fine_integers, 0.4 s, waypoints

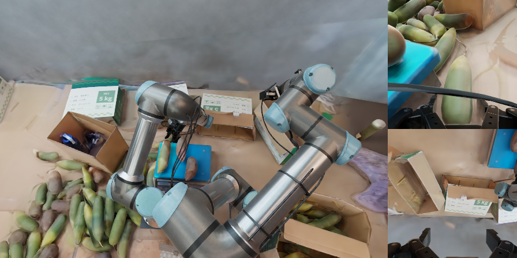R 377 -267 629, 50 1 -86, -2 100 0, 88. L 473 238 31, -51 52 -69, 83 50 -23, 66. Camera -160 30 1272, 51 3 -86, 4 -100 -1
37749,-26719,62885,-280,26129,34,8753,47342,23766,3144,-12455,-19806,-2368,6644

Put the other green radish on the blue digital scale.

37749,-26721,62887,-280,26129,33,8760,47125,24007,2745,-12463,-19795,-2384,6627
